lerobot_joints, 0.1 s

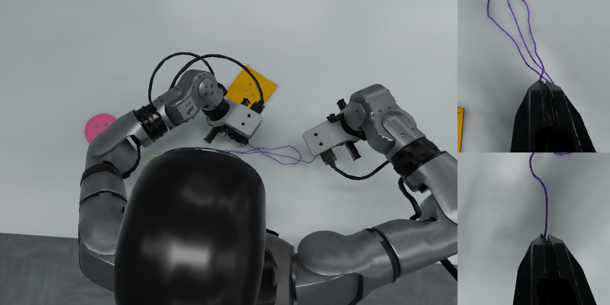R joints -62 -78 61 -8 -2 4 76, 259 -220 68, 0 0 -100, 87 49 0, 0. L joints -65 31 -54 13 -7 19 -76, 250 -29 40, -30 -54 -79, -88 48 0, 0. Camera 24 -16 728, 28 2 -96, 9 -100 0
{"right_j1.pos": -62.2, "right_j2.pos": -77.7, "right_j3.pos": 60.9, "right_j4.pos": -7.7, "right_j5.pos": -1.7, "right_j6.pos": 3.6, "right_j7.pos": 75.6, "right_grip.pos": 0, "left_j1.pos": -64.6, "left_j2.pos": 31.3, "left_j3.pos": -54.5, "left_j4.pos": 12.6, "left_j5.pos": -6.5, "left_j6.pos": 19.1, "left_j7.pos": -76.3, "left_grip.pos": 0}

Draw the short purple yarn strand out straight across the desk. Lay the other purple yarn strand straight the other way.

{"right_j1.pos": -62.2, "right_j2.pos": -77.7, "right_j3.pos": 60.9, "right_j4.pos": -7.7, "right_j5.pos": -1.7, "right_j6.pos": 3.6, "right_j7.pos": 75.6, "right_grip.pos": 0, "left_j1.pos": -64.6, "left_j2.pos": 31.3, "left_j3.pos": -54.5, "left_j4.pos": 12.6, "left_j5.pos": -6.5, "left_j6.pos": 19.0, "left_j7.pos": -76.3, "left_grip.pos": 0}
